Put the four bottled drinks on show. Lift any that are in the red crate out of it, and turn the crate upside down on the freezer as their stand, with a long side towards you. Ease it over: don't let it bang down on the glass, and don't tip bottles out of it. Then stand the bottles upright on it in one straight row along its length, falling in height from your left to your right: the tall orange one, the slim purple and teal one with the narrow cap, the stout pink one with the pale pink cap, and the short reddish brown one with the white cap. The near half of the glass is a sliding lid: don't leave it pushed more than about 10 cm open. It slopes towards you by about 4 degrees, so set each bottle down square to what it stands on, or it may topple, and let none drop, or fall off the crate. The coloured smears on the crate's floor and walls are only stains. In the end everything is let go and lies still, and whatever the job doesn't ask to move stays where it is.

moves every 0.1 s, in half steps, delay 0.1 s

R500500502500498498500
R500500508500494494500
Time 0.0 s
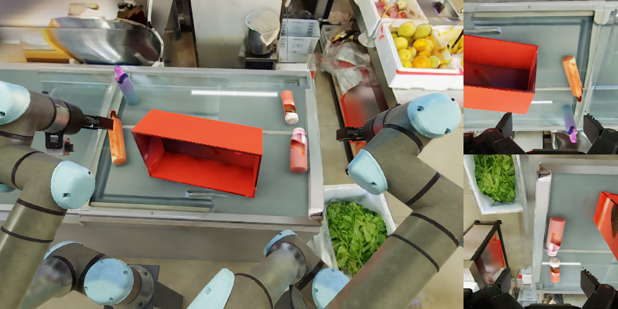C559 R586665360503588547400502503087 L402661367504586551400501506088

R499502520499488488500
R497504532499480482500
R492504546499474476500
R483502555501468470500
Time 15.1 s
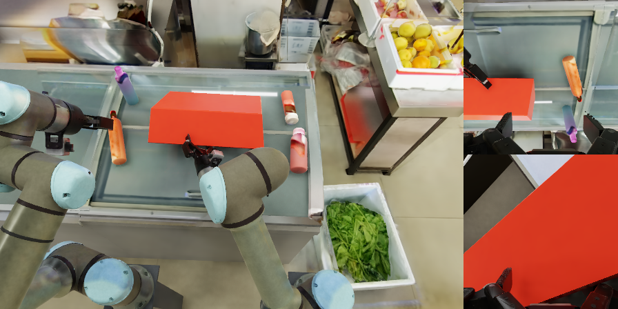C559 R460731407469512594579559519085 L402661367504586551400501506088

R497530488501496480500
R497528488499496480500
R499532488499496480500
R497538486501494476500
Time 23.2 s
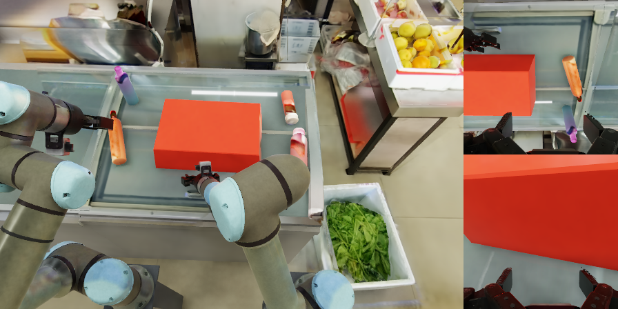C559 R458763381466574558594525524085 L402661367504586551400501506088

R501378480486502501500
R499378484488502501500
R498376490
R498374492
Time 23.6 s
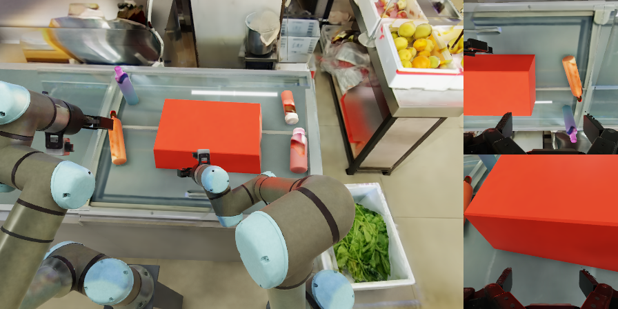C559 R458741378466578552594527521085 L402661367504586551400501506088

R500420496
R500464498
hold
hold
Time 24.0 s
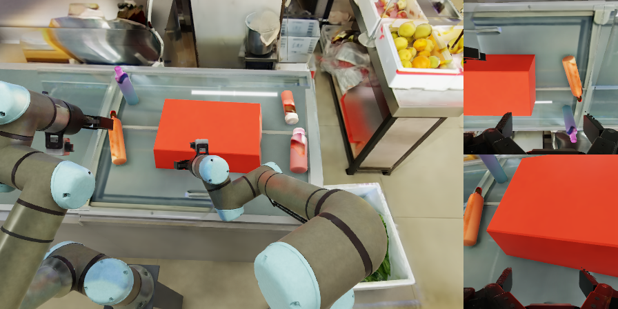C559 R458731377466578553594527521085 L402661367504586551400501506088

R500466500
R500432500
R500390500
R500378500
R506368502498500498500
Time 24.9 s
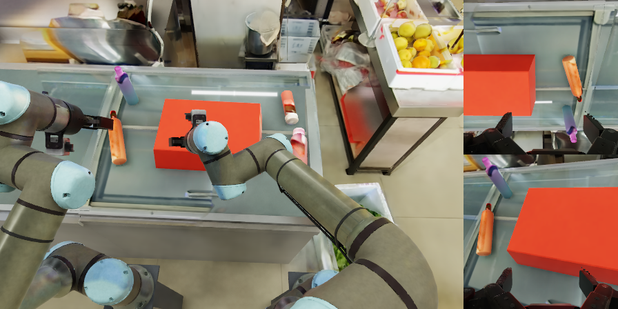C559 R464693380473584548596522516085 L402661367504586551400501506088

R563420523479510481500
R537454514488506489500
R518480505496502496500
hold
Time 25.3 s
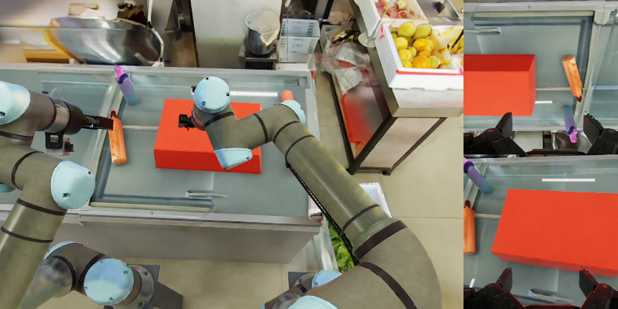C559 R472684382482590541598515510085 L402661367504586551400501506088

hold
R517516519496502496500
R565558569483506485500
R636618628463512474500
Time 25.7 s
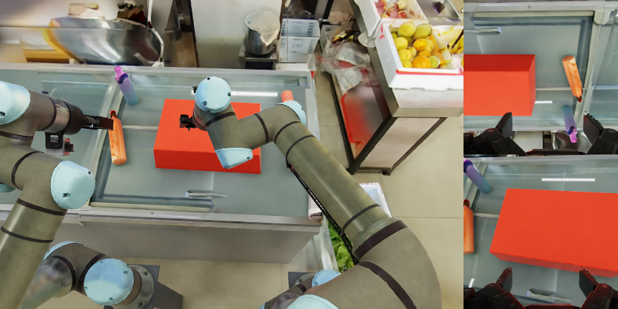C559 R476687386485591538599512509085 L402661367504586551400501506088

R715670666443516469500
R657622609459512480500
R694636597453512486500
R741662579440512491500
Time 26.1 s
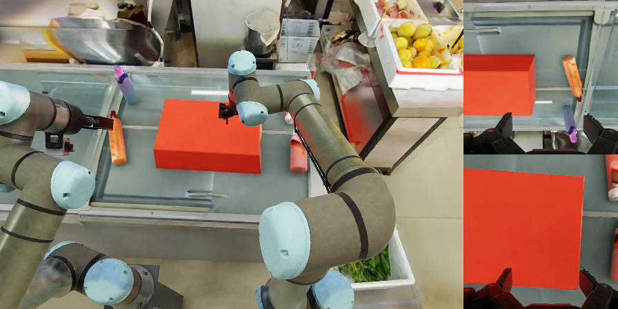C559 R506711408501599512600499500085 L402661367504586551400501506088

R715642570448512494500
R703630531450510502500
R708626508450512508500
R684610504456510508500
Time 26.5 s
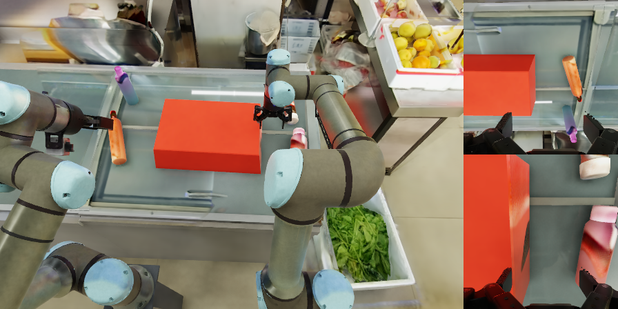C559 R551740419502596474600496492085 L402661367504586551400501506088

R631580488469508511500
R585552488480504509500
R570542491484504507500
R514508497
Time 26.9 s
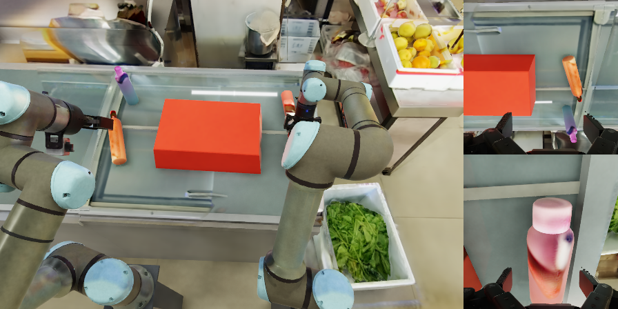C559 R570752417495591459599500489085 L402661367504586551400501506088

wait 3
R500510496
R500522492
R501530488
R501532486
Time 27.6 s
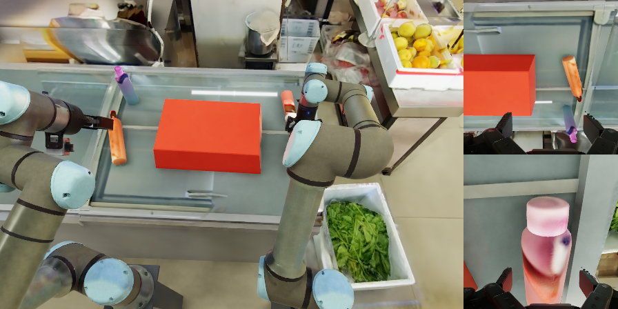C559 R570755416495591459599500489085 L402661367504586551400501506088

R501532486
R500524490
R500524490
R501526488
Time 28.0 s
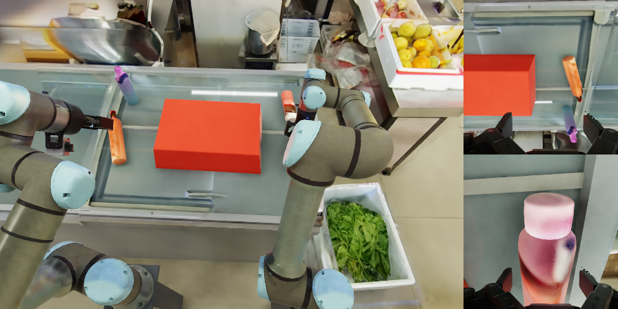C559 R570759414495591459599500489085 L402661367504586551400501506088

R501532484
R501532486
R499534486
R498526490
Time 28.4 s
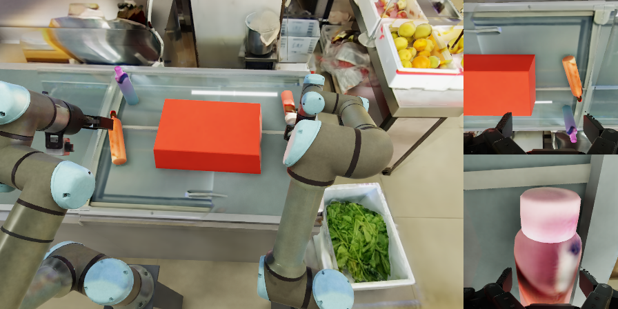C559 R570764411495591459599500489085 L402661367504586551400501506088

R500514492500500500460
R502504496500500500460
R502502498500500500460
R500496500500500500460
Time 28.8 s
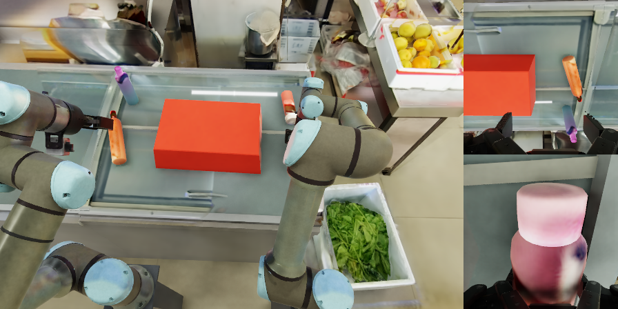C559 R570766410495591458599500489069 L402661367504586551400501506088

R502496502500500500460
R502496502502500500460
R500496502
hold
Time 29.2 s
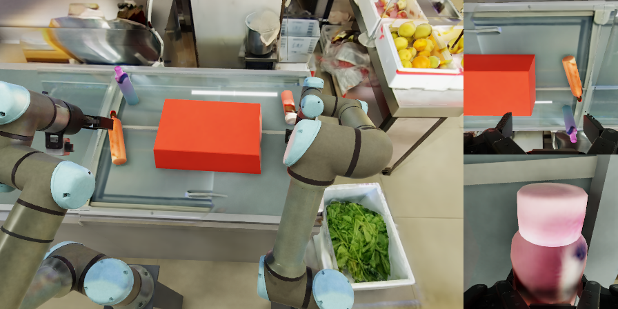C559 R570766410495591459599500489069 L402661367504586551400501506088

hold
hold
R498468502
R496436502
R468410507508492510490
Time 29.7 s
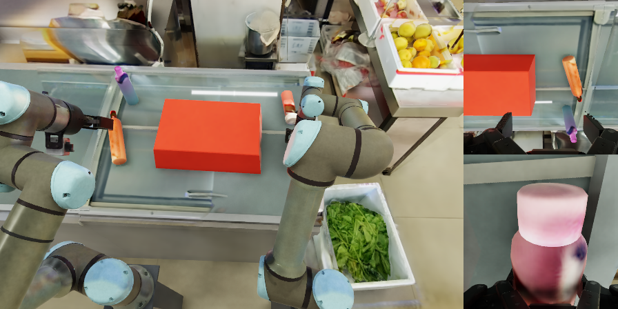C559 R570760410495591459599500489069 L402661367504586551400501506088

R440406509513484519490
R419404512519476525490
R419404512517476523490
R417406514519476525490
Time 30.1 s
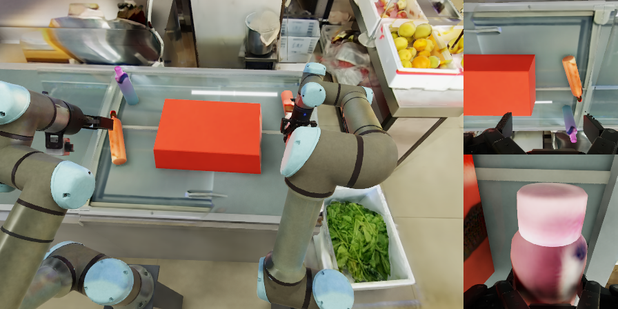C559 R557743412487593467599514502069 L402661367504586551400501506088

R417406514519478525490
R417406512519478525490
R419404512517478523490
R417404512517478525490
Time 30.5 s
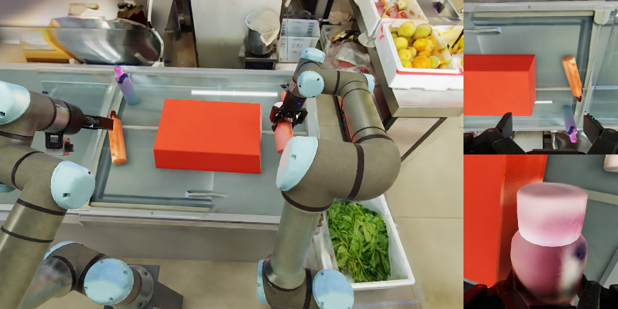C559 R542726415477594475594528518069 L402661367504586551400501506088

R417404512519478525490
R417404512519478525490
R417404512519476523490
R417404512519476525490
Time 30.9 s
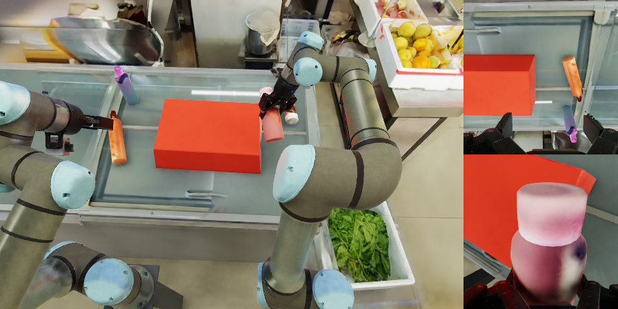C559 R528708417465592481585539535069 L402661367504586551400501506088

R417404510519476525490
R428414509517480523490
R436426509513484519490
R464458506508490510490
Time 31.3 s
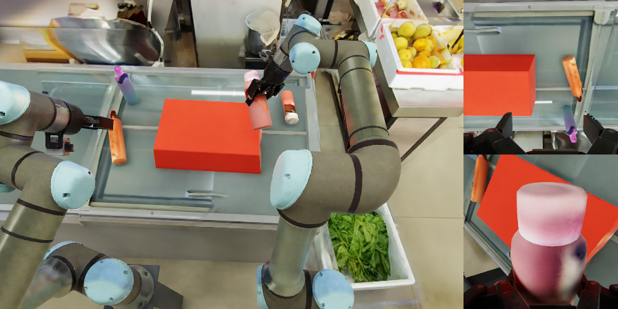C559 R514692418454588486573546550069 L402661367504586551400501506088

R484482503504496504490
hold
hold
hold
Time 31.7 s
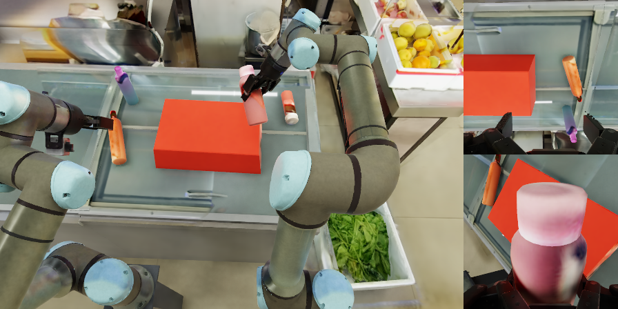C559 R512690419453587486572547552069 L402661367504586551400501506088

hold
R496504502502498502490
R486514507508492508490
R469526517515484517490
R455540524525476523490
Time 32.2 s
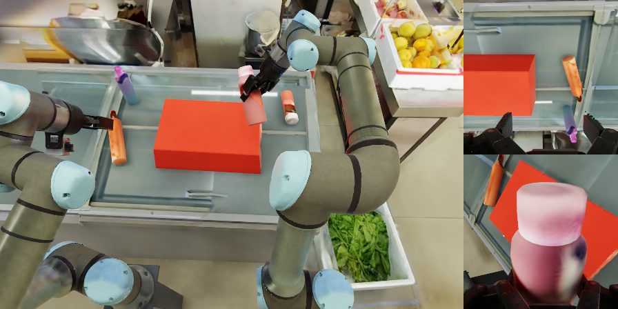C559 R510692420449585488567548557069 L402661367504586551400501506088

R445548529533470530490
R437554527540464534490
R433552523546462536490
R431550515552462536490
